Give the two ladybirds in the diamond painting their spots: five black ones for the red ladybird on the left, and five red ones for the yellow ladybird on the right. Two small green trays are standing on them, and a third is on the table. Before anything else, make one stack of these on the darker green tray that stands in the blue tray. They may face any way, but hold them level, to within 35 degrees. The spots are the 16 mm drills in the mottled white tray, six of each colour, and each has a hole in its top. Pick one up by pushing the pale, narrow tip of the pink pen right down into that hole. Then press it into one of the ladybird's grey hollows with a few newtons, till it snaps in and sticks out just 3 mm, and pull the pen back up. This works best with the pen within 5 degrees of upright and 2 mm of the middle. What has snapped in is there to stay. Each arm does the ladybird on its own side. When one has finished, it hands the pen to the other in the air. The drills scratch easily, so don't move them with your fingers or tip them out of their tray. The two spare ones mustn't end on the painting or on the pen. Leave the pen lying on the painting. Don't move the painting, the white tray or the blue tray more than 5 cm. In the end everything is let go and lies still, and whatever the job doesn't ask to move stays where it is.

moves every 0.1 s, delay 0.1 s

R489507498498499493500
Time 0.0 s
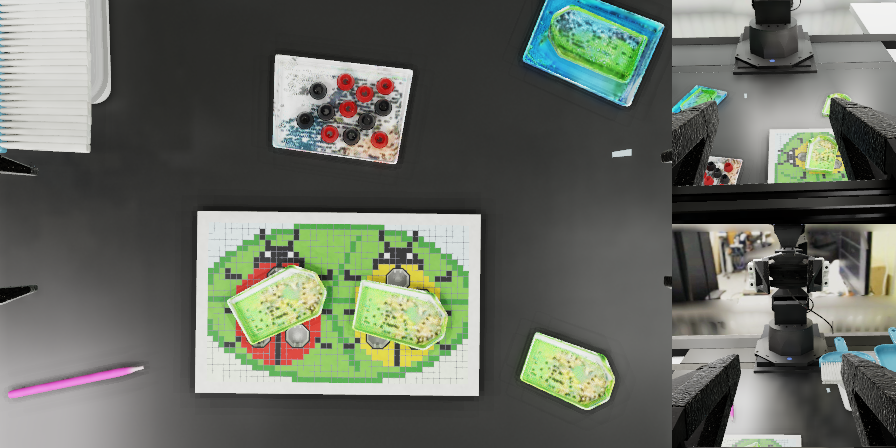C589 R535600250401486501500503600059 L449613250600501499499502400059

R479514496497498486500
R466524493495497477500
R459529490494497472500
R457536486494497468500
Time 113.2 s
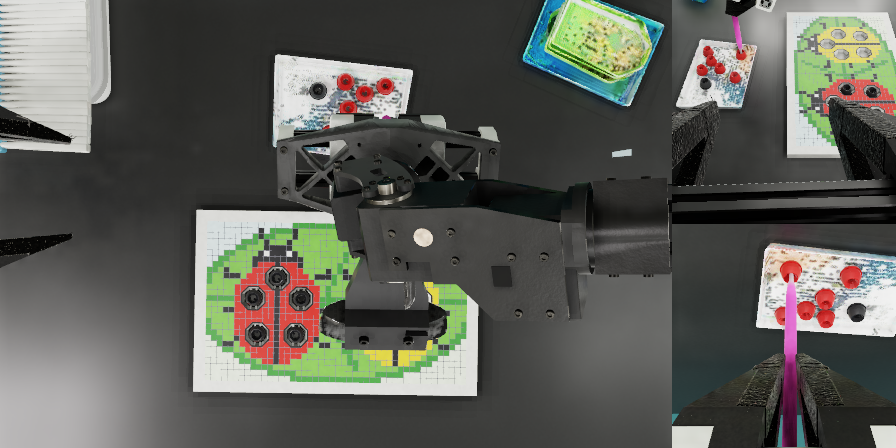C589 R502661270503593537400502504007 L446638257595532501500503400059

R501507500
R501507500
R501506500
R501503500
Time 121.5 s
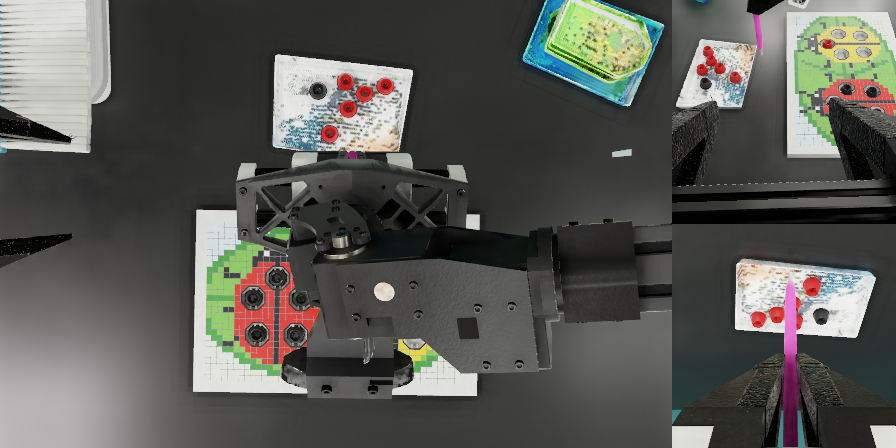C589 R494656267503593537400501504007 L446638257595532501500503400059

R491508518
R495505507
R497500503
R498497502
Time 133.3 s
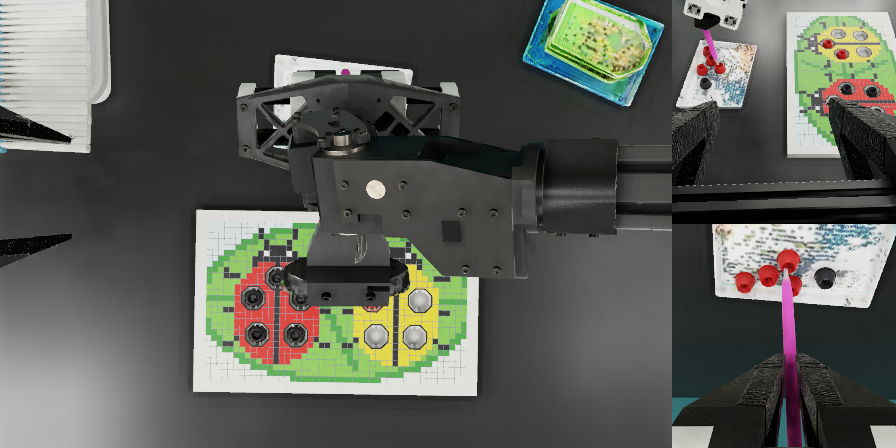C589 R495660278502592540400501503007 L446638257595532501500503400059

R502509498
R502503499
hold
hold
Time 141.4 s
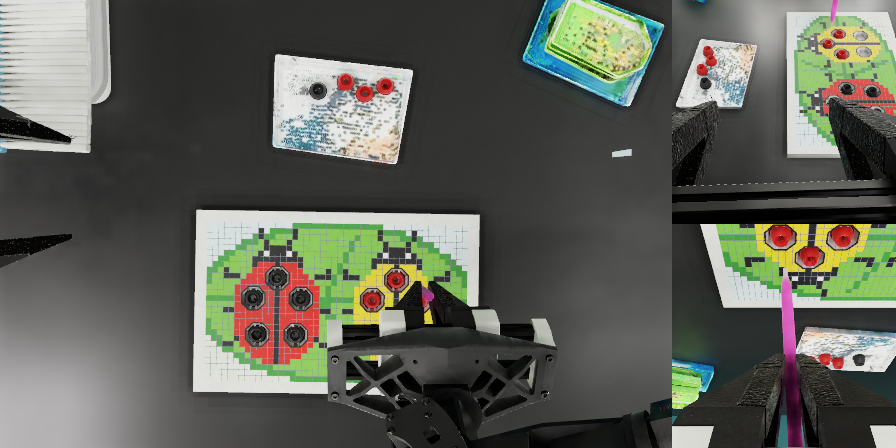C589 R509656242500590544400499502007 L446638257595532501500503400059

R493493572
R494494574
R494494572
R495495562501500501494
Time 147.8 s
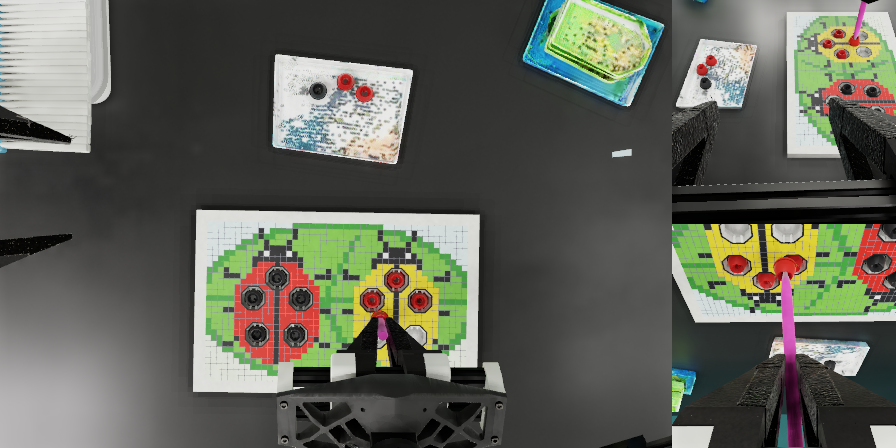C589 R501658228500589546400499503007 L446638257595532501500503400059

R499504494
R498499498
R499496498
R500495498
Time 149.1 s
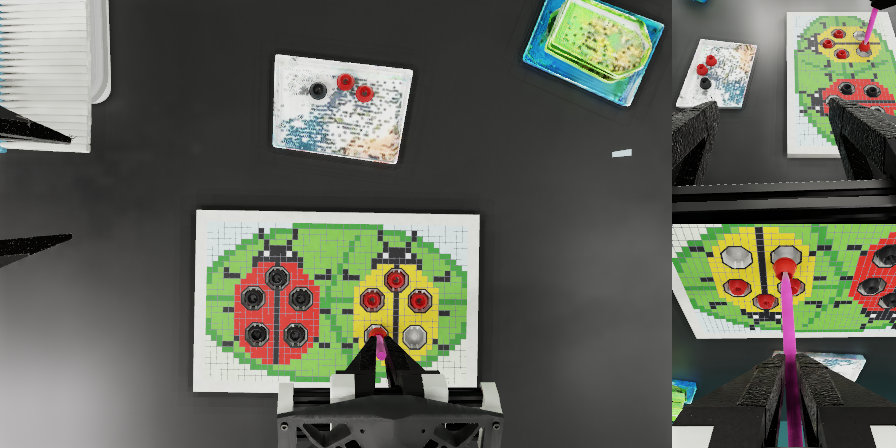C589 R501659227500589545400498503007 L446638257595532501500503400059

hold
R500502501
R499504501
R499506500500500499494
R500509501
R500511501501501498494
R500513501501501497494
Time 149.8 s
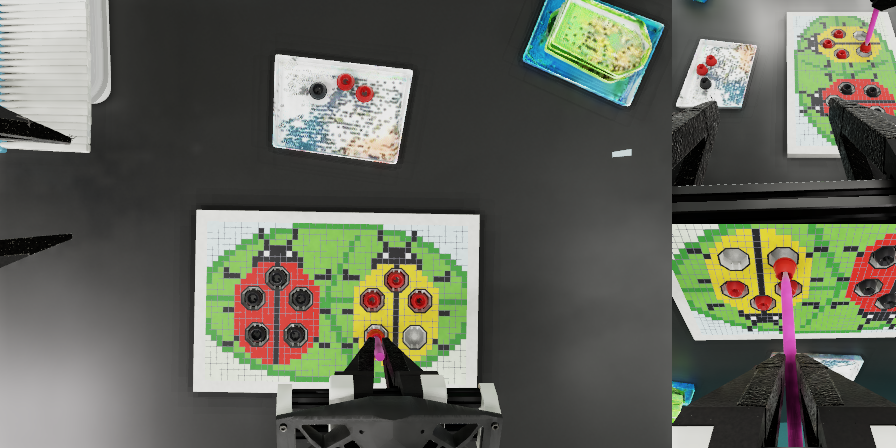C589 R501659227499589545400497503007 L446638257595532501500503400059

R501514501501501497494
R500514501
R500511501
R500509501
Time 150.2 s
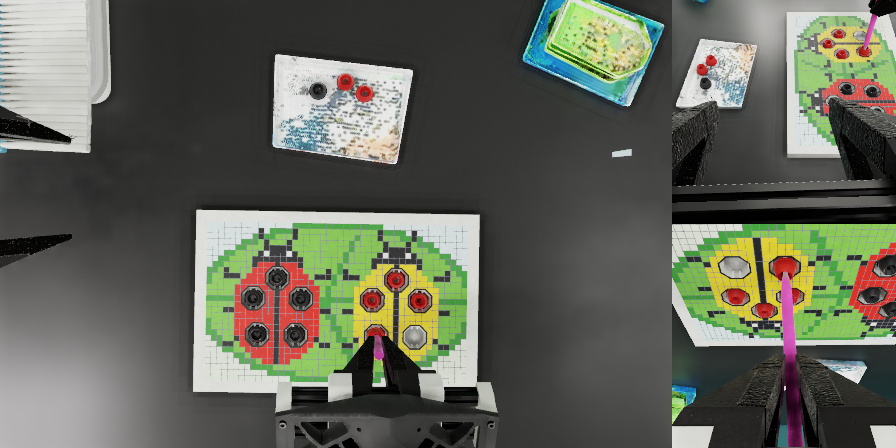C589 R501661227500589545400498503007 L446638257595532501500503400059

R500508501
R501508502
R501508502
R501508502
R500506501
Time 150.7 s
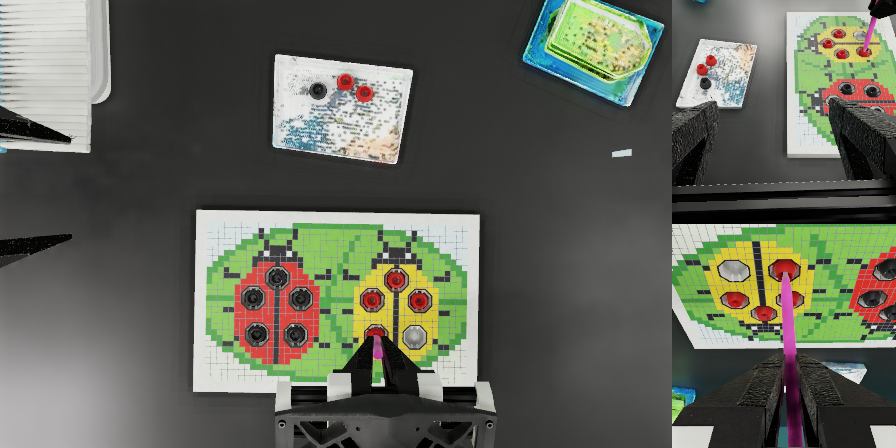C589 R501662227501589546400499503007 L446638257595532501500503400059

R500504502
R500504501
R501504501
R501504500
R501504501
R501504501
R500504501
R500503500
R501503500
R501503500
R501503500
R501503500
R501503500
R500498500
R500492500499500501494
R500487499
R500483500499499503494
R499477505499499503494
R499474511
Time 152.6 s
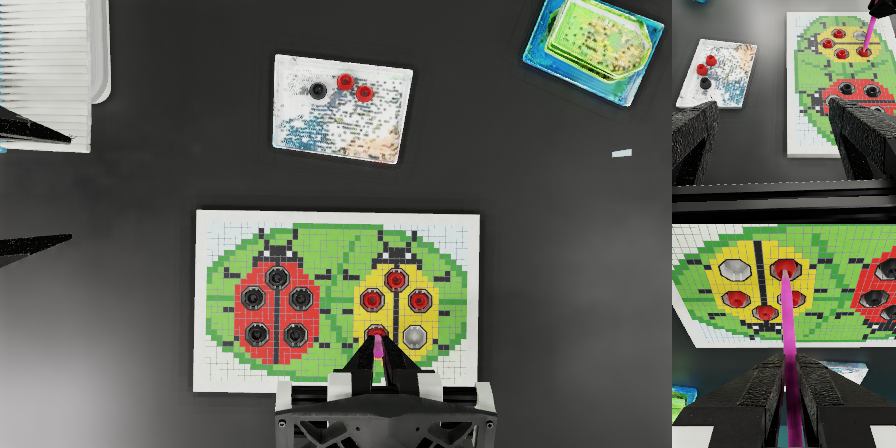C589 R501660227500589545400499503007 L446638257595532501500503400059

R499479528
R498485542
R498489557
R498491565
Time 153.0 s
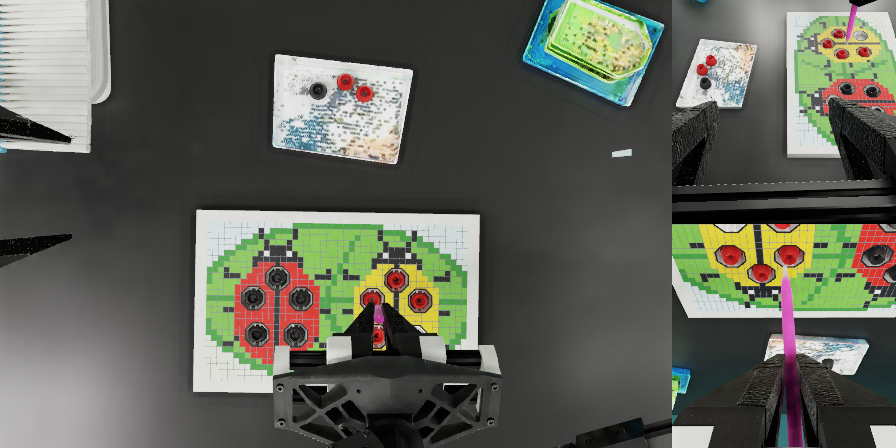C589 R501657239500589545400499503007 L446638257595532501500503400059

R498491568
R498492569500500501494
R498492566
R499493564
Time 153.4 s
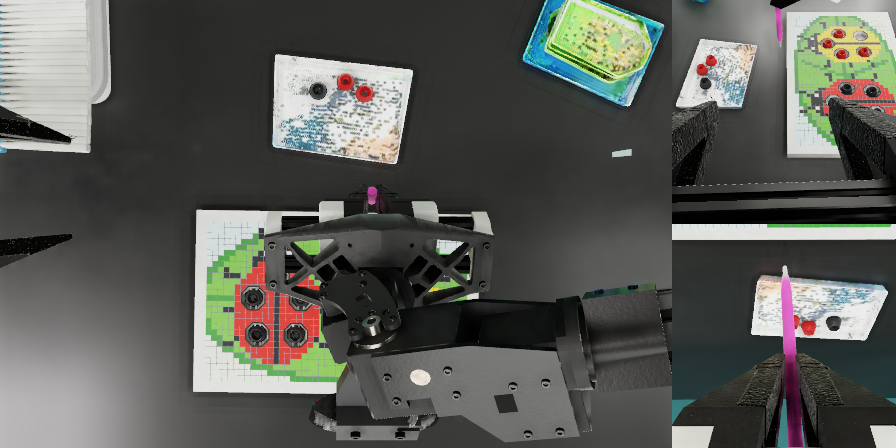C589 R500657262501589545400500503007 L446638257595532501500503400059

R499494555
R499495547
R499499529
R499504515
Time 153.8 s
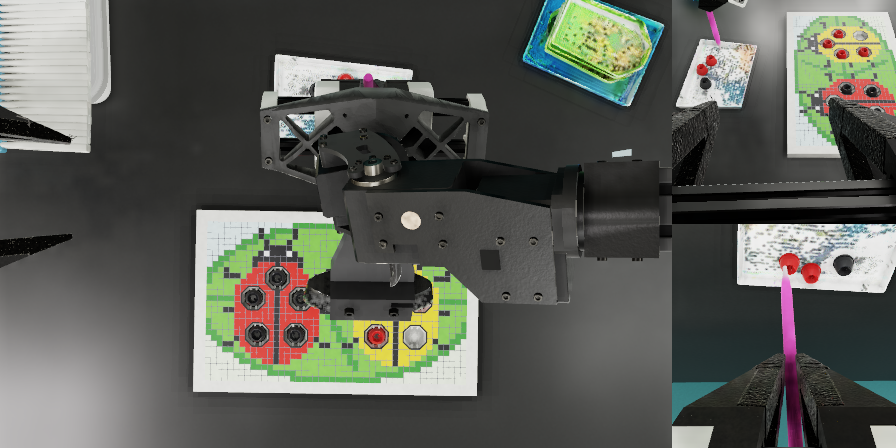C589 R499657280501590544400499504007 L446638257595532501500503400059

R499503505
hold
hold
hold
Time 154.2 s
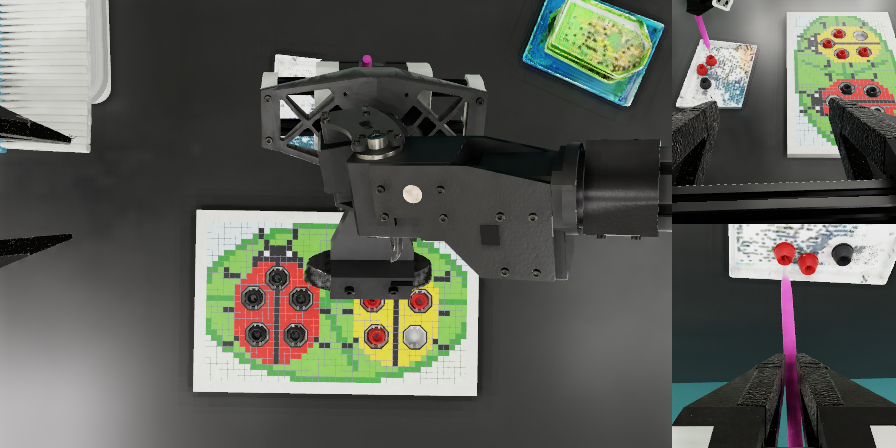C589 R499658280500590544400498504007 L446638257595532501500503400059

hold
R500502501501500499494
R500504501
R500507500501500498494
R500507501
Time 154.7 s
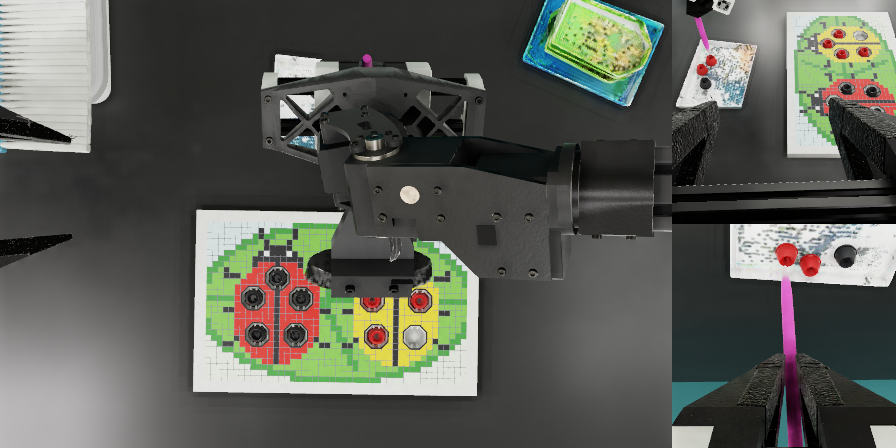C589 R499659281501589545400500503007 L446638257595532501500503400059

R499507500
R499507500
R500507499500501499494
R500506499
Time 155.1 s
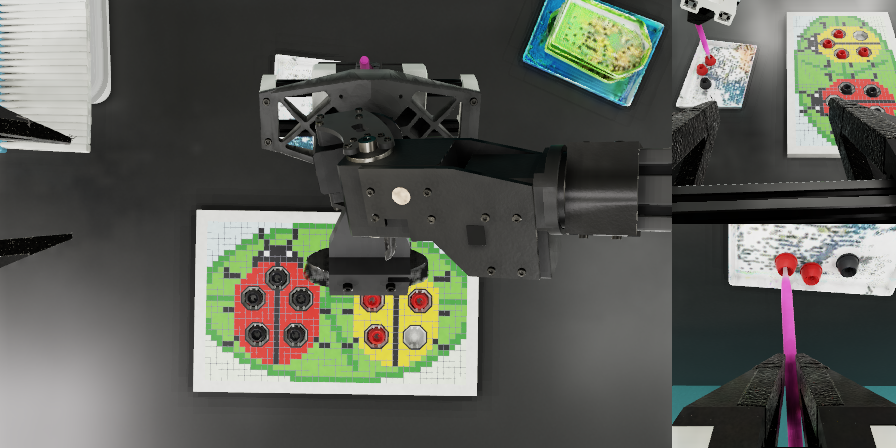C589 R499662281502589546400501503007 L446638257595532501500503400059

R500504499
R499502499
R500502499
R500502499
R500502499
R500502499
R500502499
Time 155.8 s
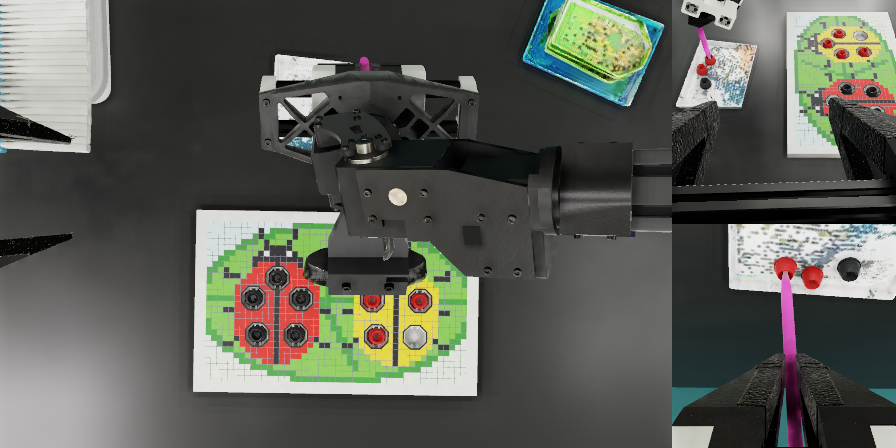C589 R499662281502589546400501503007 L446638257595532501500503400059

R500502499
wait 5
R500502499
R499496499
R499491499500500502494
R499486500
R499482499500499503494
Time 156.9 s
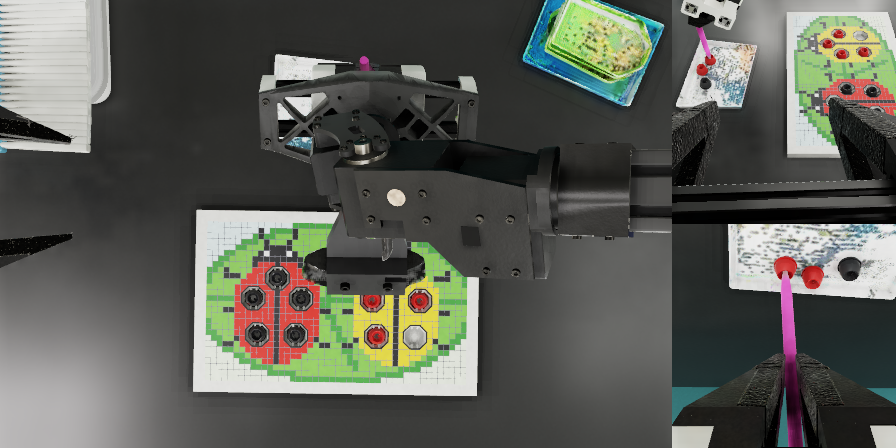C589 R499662281503589546400501504007 L446638257595532501500503400059

R500477494500499504494
R501473489500499504494
R504478472
R507484457
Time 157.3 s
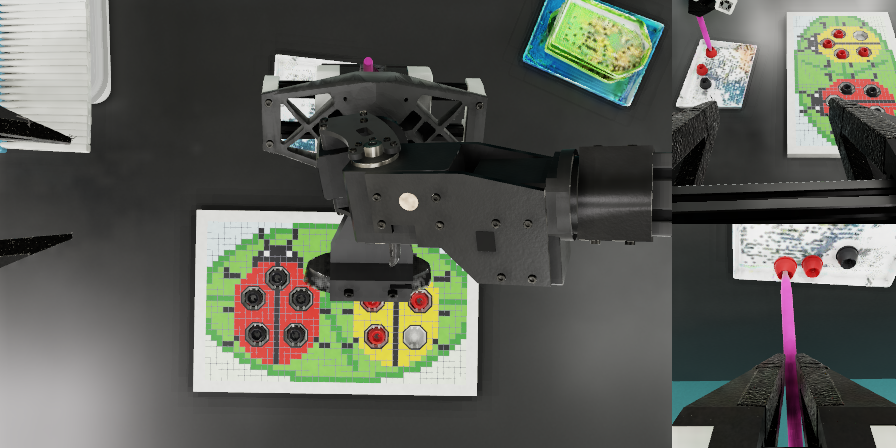C589 R500658278501589546400499504007 L446638257595532501500503400059

R510488441
R512490433501498502494
R514491430501498502494
R515492430
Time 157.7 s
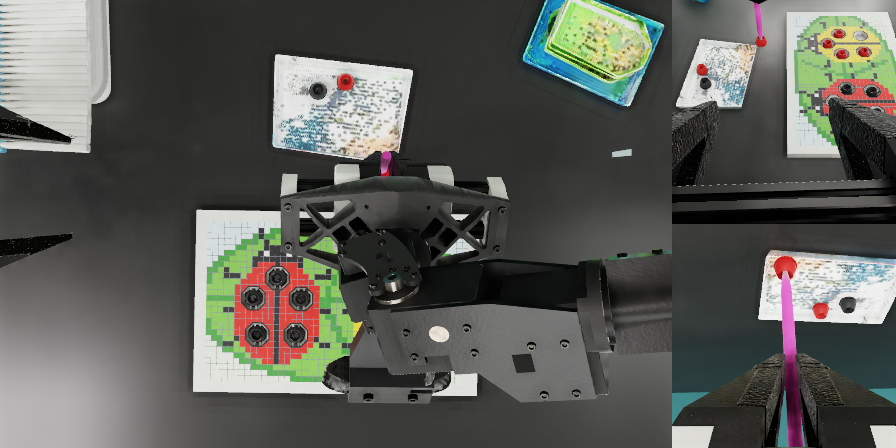C589 R503657257500588547400498504007 L446638257595532501500503400059

R514491433501499502494
R514492436
R510494444
R508498452500499502494
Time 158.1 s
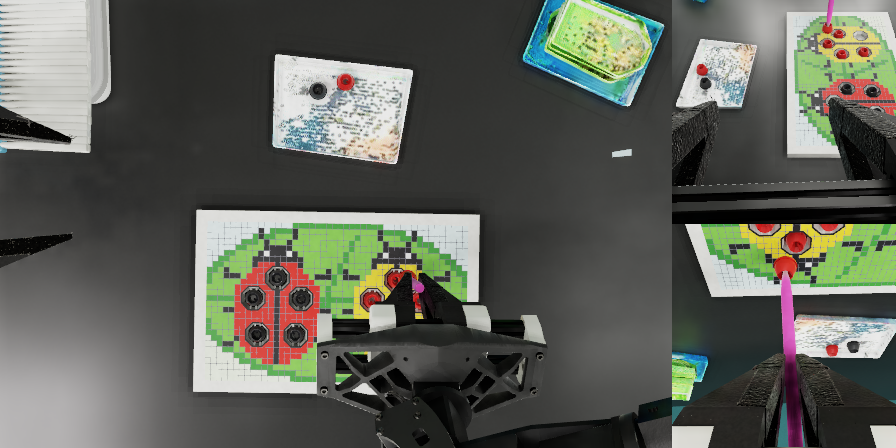C589 R509656234499588548400497503007 L446638257595532501500503400059

R504503470
R500507484
R498504494
R498500498
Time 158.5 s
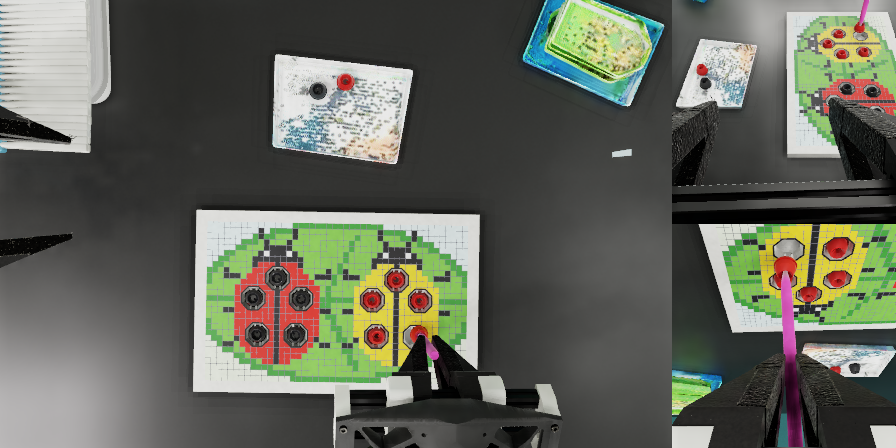C589 R510659227498588548400496503007 L446638257595532501500503400059

R499497499
R499497499
R499497499
R499497499
R499497499
R499497499
R499497499
R499498499
R500498499
R499498500
R499498500
R499499499
R499501499
R499503499
R499506499
R500508500500500499494
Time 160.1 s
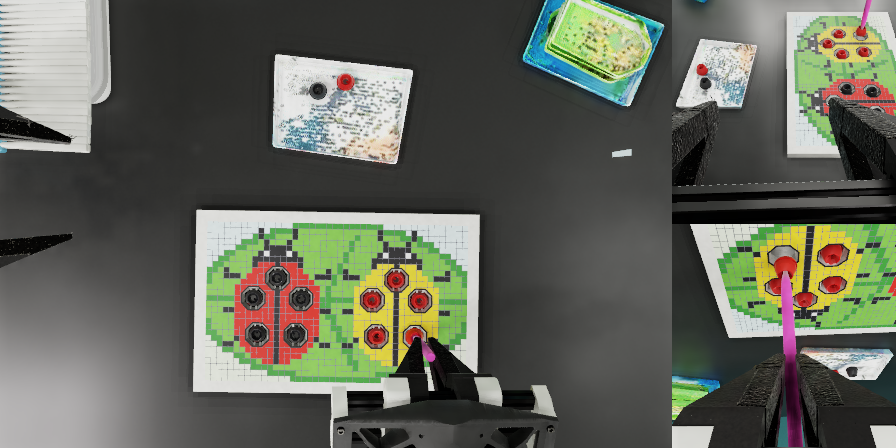C589 R510659226497588547400495503007 L446638257595532501500503400059

R501510500501500498494
R502512501502500497494
R502513501502501497494
R502511501
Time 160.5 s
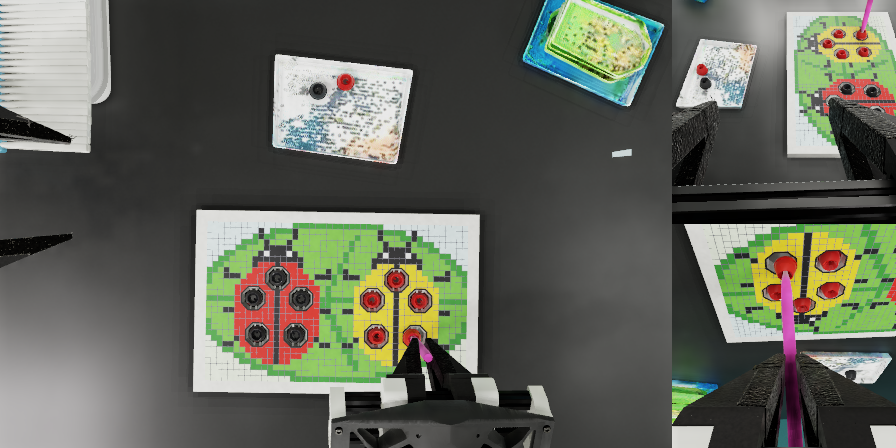C589 R509661226497588548400495503007 L446638257595532501500503400059

R502509501
R501509501
R501509501
R502509501
R502509501
R501508502
R501508501
R501508501
R502509501
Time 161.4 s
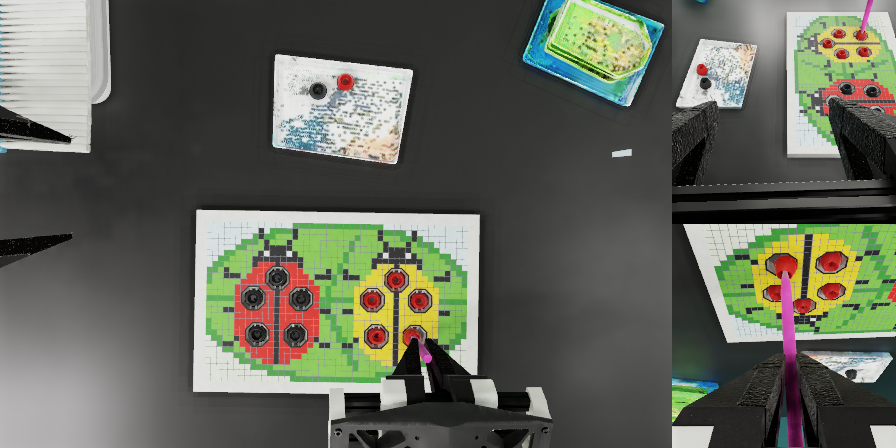C589 R509661226498588548400495503007 L446638257595532501500503400059

R501508501
R501508501
R501508501
R502508501
R501502501499500499494
R500496501498500501494
R501494501
R502492502499499500494
R502493503
R502495503
R502497503
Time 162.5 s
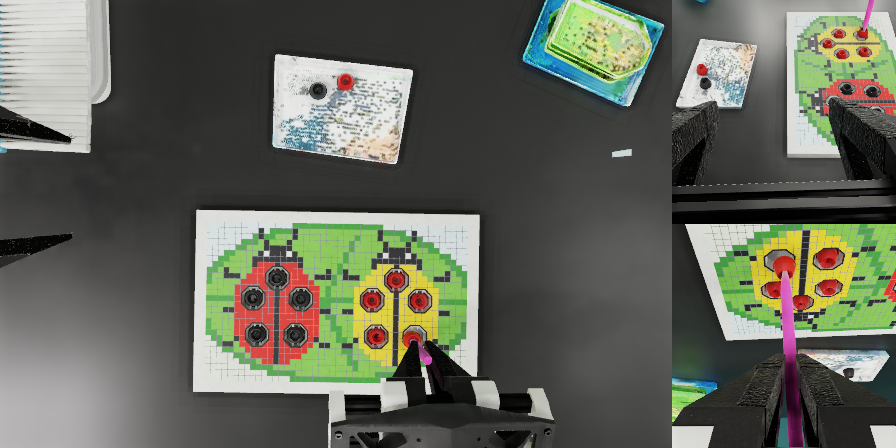C589 R509659226497588547400495503007 L446638257595532501500503400059

R502498502
R502498502
R502498502
R501498502
R501499502
R501500502
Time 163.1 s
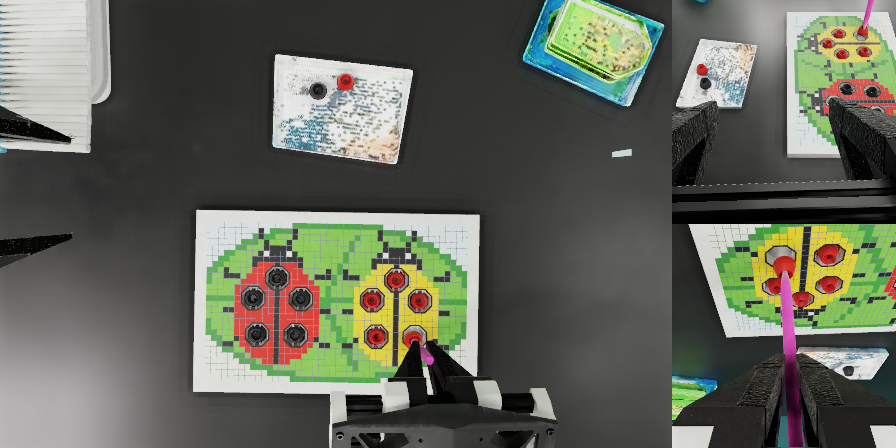C589 R509658226497588547400495502007 L446638257595532501500503400059

hold
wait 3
R500502500
R501505499
R500507499500500499494
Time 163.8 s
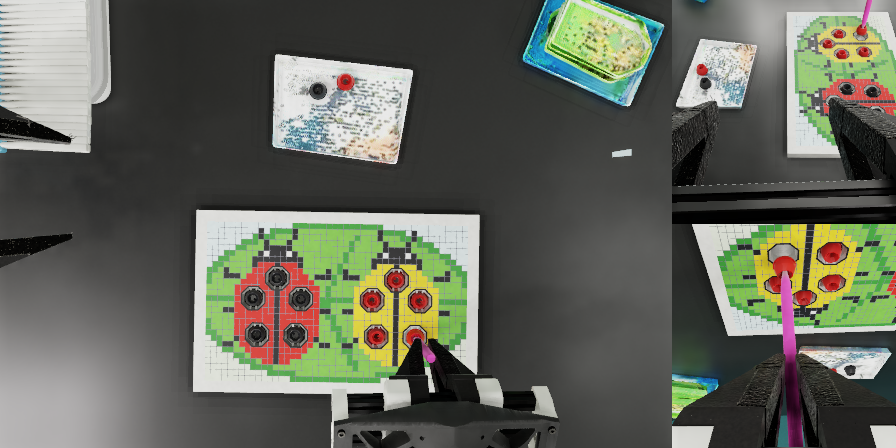C589 R510659226497588547400495502007 L446638257595532501500503400059

R500509499
R500510500501501498494
R500512500
R500513500502501498494
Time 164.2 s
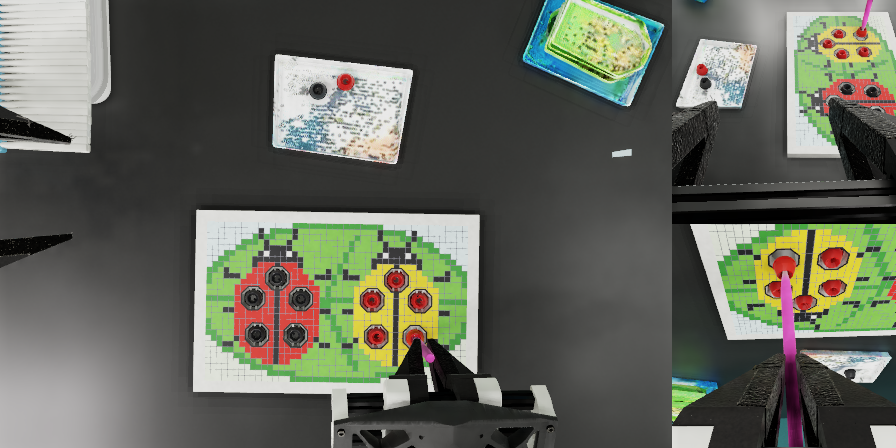C589 R510660226498588547400496502007 L446638257595532501500503400059

R500512500
R500510500
R500508500
R500507500
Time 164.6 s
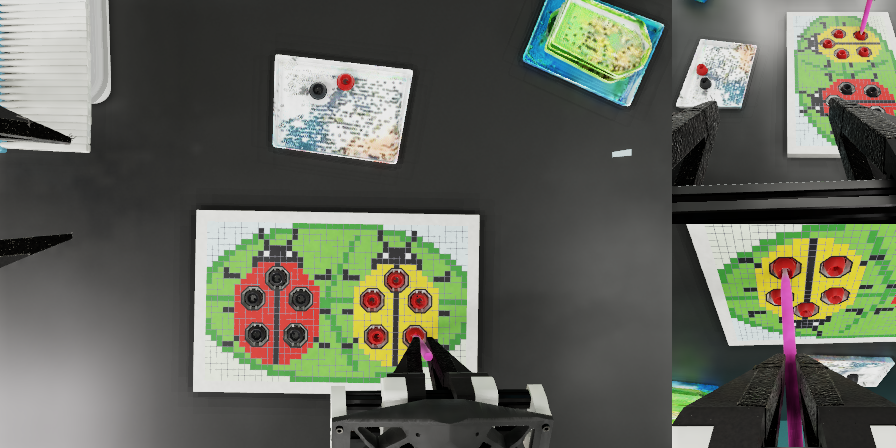C589 R510662226498588548400496503007 L446638257595532501500503400059

R501506500
R501506500
R501506500
R500505500
R501504500
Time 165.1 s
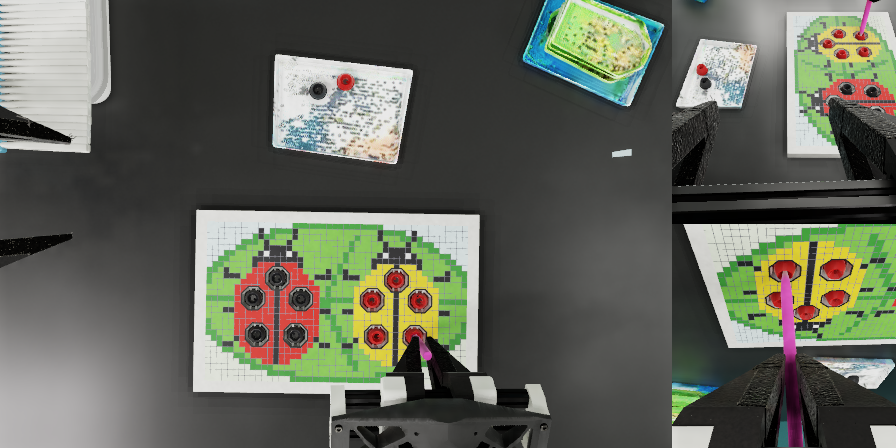C589 R510662226498588548400496503007 L446638257595532501500503400059

R501504500
R501503500
R501503500
R501503500
R500503500
R501504499
R501504499
R501504499
R501504499
R500498499499500500494
R499492499498500501494
R500487499
R500483499498500502494
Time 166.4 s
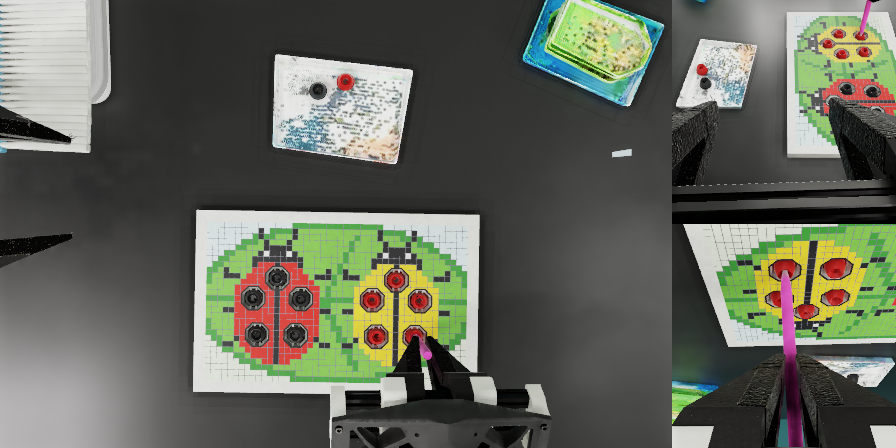C589 R510662226499587548400497503007 L446638257595532501500503400059

R498474500496499503494
R497468499494499503494
R493471501487500503494
R490477503480500502494
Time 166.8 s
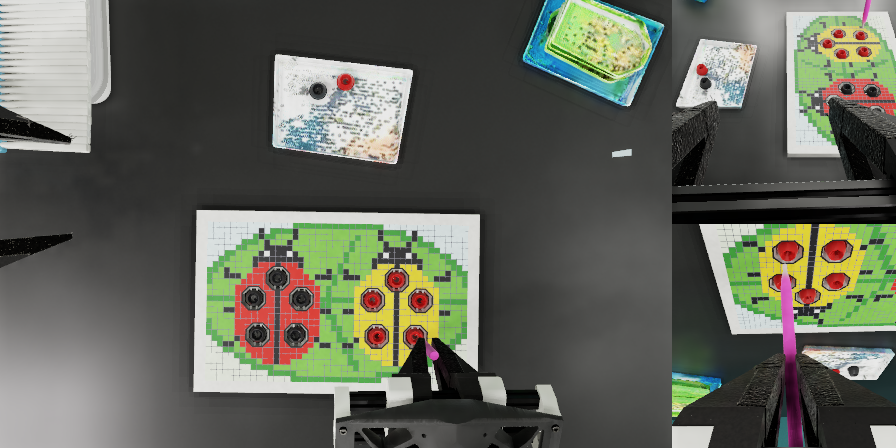C589 R510656227499590543400497503007 L446638257595532501500503400059

R486485505473500503494
R484489506469500503494
R484493506465501503494
R485497506463501503494
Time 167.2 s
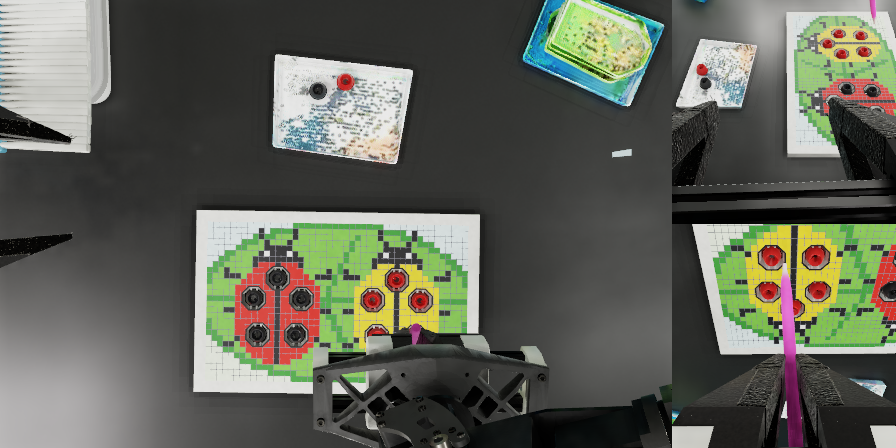C589 R506654230499599510400499503007 L446638257595532501500503400059

R485502506462501502494
R485505505462502502494
R485513504462502502494
R485520504462502501494
